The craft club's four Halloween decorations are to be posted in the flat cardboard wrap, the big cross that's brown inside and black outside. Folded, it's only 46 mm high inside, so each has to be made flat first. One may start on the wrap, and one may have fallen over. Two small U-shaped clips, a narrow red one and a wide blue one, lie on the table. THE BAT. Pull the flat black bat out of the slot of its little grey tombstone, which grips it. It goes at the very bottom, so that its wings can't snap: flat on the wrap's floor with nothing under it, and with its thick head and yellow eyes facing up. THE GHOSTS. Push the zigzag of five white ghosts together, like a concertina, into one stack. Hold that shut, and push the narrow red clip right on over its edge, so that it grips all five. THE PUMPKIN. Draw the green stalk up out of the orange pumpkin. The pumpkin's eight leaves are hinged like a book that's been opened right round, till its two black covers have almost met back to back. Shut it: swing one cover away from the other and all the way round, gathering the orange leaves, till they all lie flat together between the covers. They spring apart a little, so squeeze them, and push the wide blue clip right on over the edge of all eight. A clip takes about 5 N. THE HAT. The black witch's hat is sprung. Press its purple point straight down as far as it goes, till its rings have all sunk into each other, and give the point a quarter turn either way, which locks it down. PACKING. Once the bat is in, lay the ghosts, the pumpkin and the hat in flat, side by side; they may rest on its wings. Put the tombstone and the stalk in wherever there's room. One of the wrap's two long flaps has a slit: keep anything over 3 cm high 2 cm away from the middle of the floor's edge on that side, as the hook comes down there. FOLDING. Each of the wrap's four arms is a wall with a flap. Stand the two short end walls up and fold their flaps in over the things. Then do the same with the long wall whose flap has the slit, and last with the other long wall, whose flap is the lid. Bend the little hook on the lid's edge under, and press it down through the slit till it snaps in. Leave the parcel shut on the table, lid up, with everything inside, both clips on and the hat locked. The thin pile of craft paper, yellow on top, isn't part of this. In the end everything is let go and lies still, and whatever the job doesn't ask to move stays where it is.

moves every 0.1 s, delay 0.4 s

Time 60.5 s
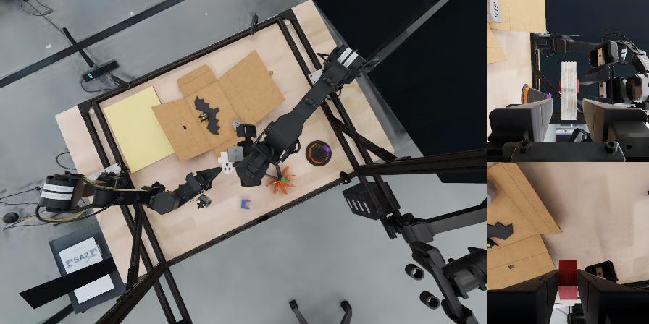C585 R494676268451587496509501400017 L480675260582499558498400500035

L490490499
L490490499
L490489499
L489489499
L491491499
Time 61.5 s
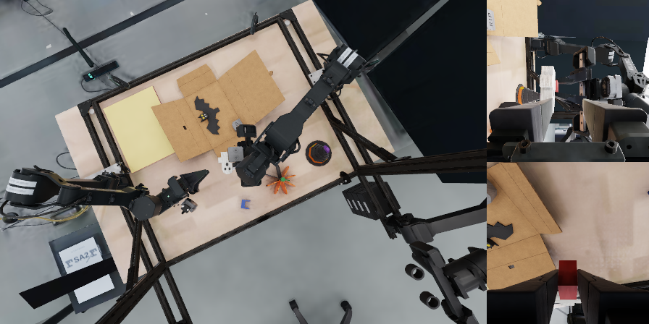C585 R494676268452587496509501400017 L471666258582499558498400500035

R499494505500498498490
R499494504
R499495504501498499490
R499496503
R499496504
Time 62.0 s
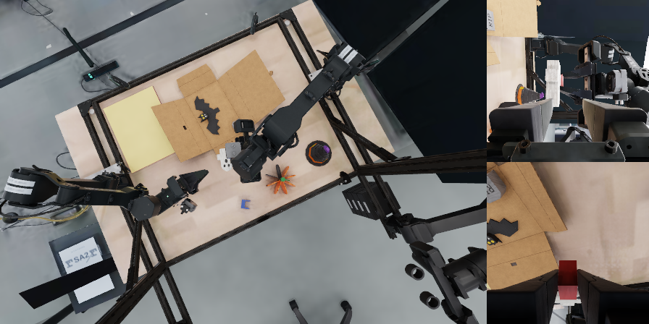C585 R493673271455589495514501401017 L471666258582499558498400500035

R500497503500499499490
R500496503
R499495503500498499490
R499496504
R499496503500498499490
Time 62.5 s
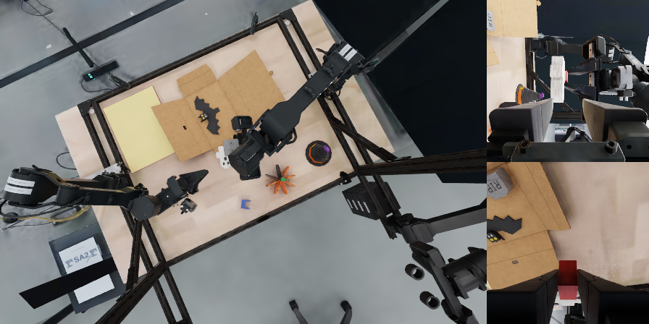C585 R493671273456590495516502401017 L471666258582499558498400500035

R499497503
R500495503500499499490
R500496503
R499496503501499499490
hold
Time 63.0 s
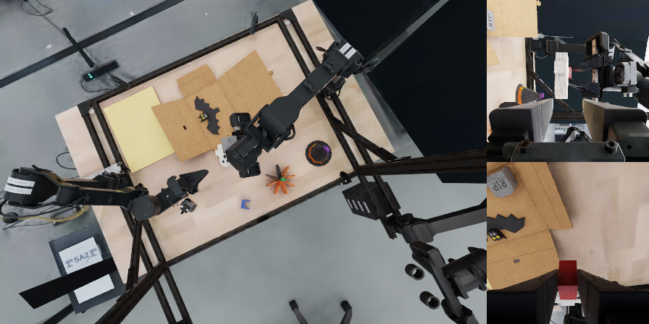C585 R492669275458591494519502402017 L471666258582499558498400500035

hold
hold
hold
R498502501
R493507507500499499490
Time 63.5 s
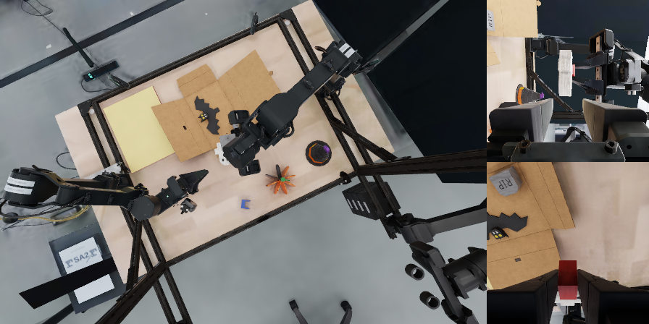C585 R492668276459591494520503402017 L471666258582499558498400500035

R485514515500497499490
R477520525500496498490
R473525532500495498490
R470529541500494498490
R470533548500493498490
R471534554499492499490
R476536558498492500490
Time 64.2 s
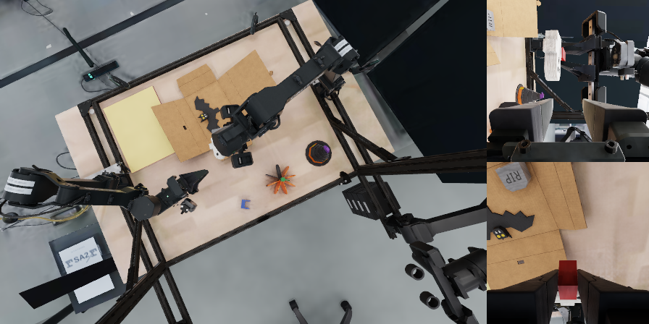C585 R484675285462592492524502403017 L471666258582499558498400500035

R480536563498492502490
R486534564498492503490
R491530563498492504490
R497528558499493505490
R502525553499494506490
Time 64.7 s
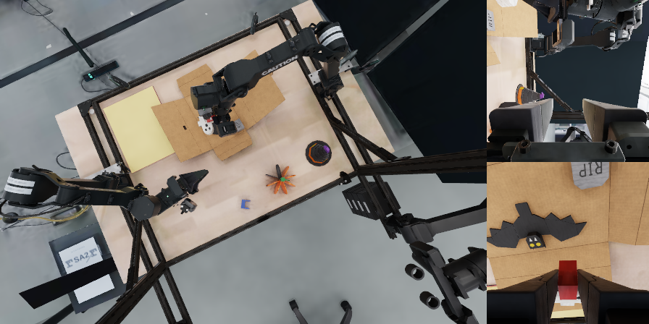C585 R471693313465593485536499407017 L471666258582499558498400500035

R505521545499494506490
R506516537500495505490
R506512527500497504490
R504507516500498502490
R501502505
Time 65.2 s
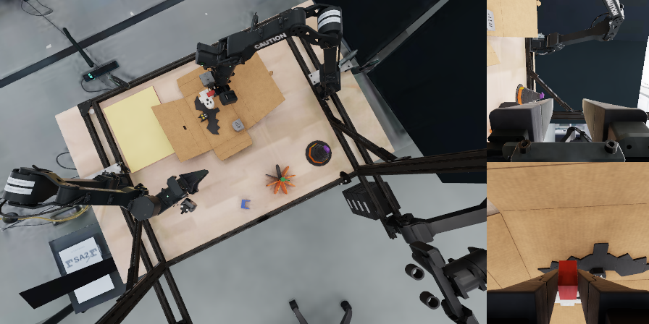C585 R470706341460589477547499412017 L471666258582499558498400500035

hold
hold
hold
hold
R500504500
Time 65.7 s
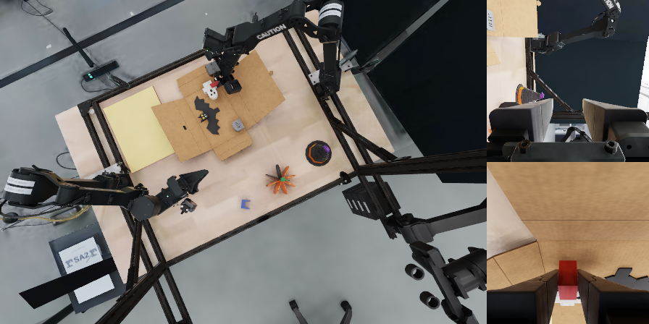C585 R471709348458587476550500414017 L471666258582499558498400500035

R500510501
R500512501
R500512501
R500507500
R500503500
R500500500500500500514
R500499500500500501514
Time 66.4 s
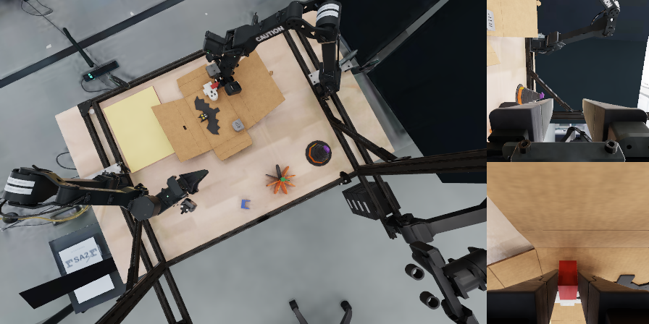C585 R471713348458587476550500413017 L471666258582499558498400500035

R501500500500500500512
hold
hold
hold
hold
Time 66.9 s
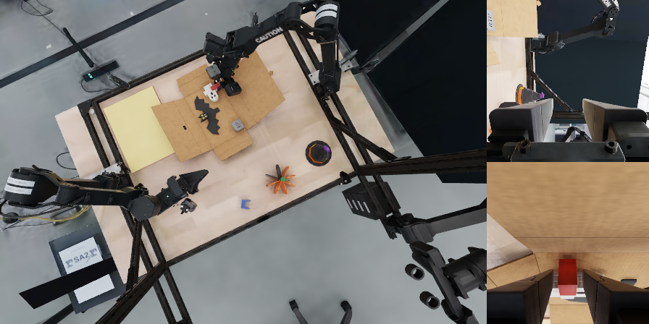C585 R471714348457587476550500413030 L471666258582499558498400500035

R502496501 L500500499500500501493
R504492502 L500500500500500501493
R505491502 L500501500500500500495
R505492502
R505494502
R505494502
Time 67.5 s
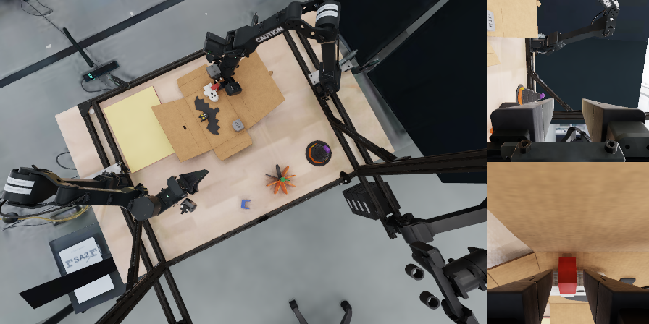C585 R471713349458587476550500413030 L470666258582499558499400500031

R503495502
R503495501
R503496501
R503495501
R503497501
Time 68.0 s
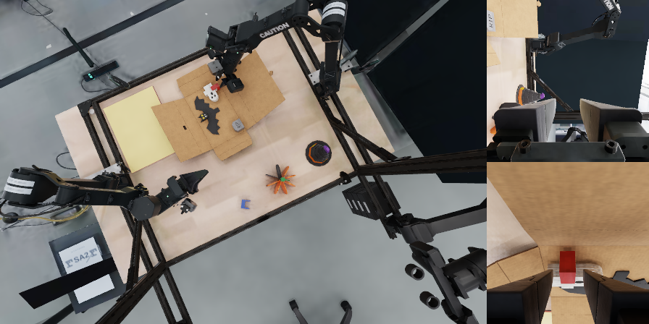C585 R474708350458587476550500413030 L470666258582499558498400500028

R503496502
R502496502
R502497501
R502496501
R502495501
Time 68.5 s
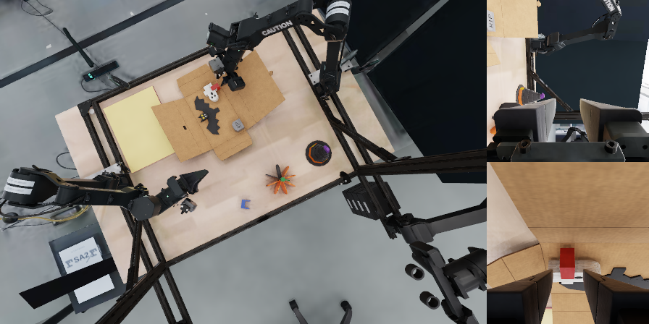C585 R475706350458587476550500413030 L470666258582499558498400500028

R502496500
R502496501
R502496501
R502496501
R501497501
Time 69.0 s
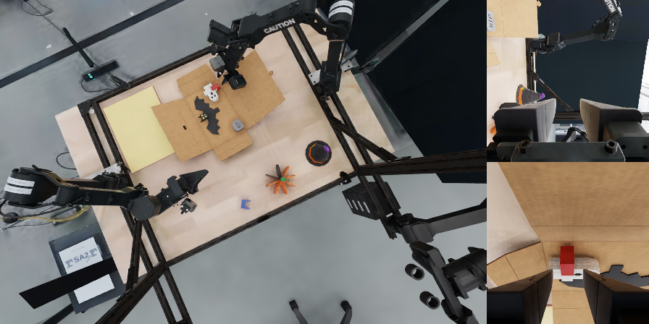C585 R476704351458587476550500413030 L470666258582499558498400500028

hold
R500500500500500500506
R500500500500500500506
hold
hold
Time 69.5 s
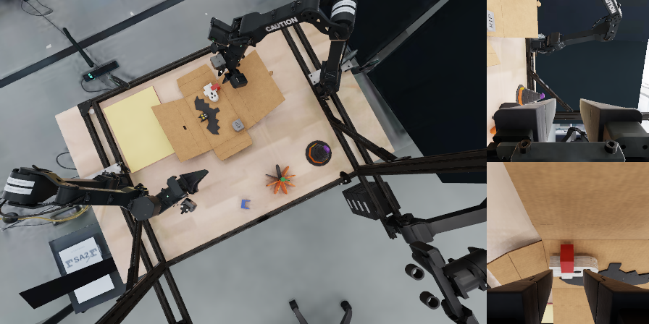C585 R477703351458587476550500413030 L470666258582499558498400500028

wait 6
R499500497501499500500
R498500488502496499500
R498499476504490498500
R499500464506485497500
R501499453509481497500
R504498444511477497500
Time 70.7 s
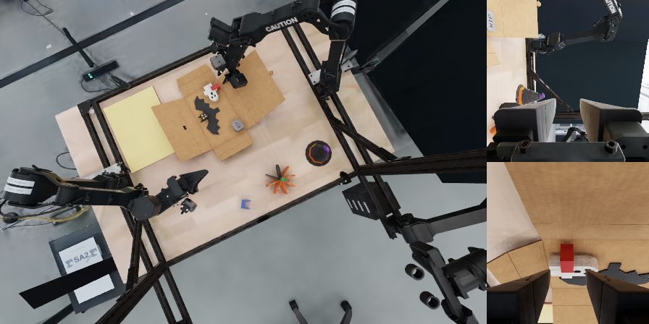C585 R476703350458588476552501415035 L470666258582499558498400500028

R509498436512473497500
R514497430513470498500
R521496427515467498500
R528495425515465499500
R535494426516464499500
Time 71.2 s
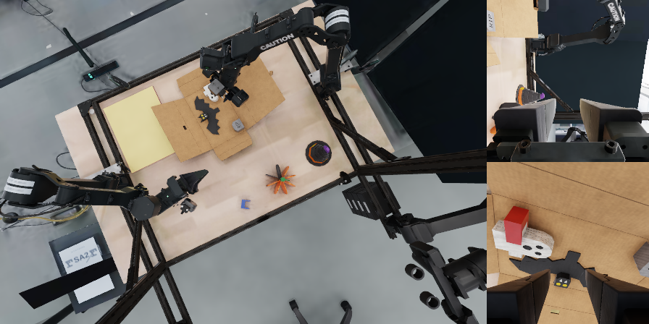C585 R477702325471593477579509439035 L470666258582499558498400500028

R542493428516463501500
R548491432516463502500
R552490437516463502500
R554489444515464503500
R555490452514466504500
